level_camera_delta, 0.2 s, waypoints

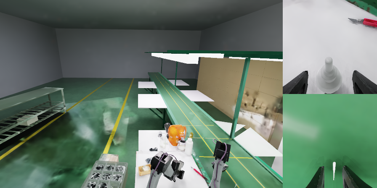R 692 1045 980, 0 100 2, 39 1 -92, 21. L 343 1004 963, 56 53 64, 76 0 -66, 55. Camera 1035, 0 28 96, 100 0 0

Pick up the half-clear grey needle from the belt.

R502499501500501500499 L499508501498499502499
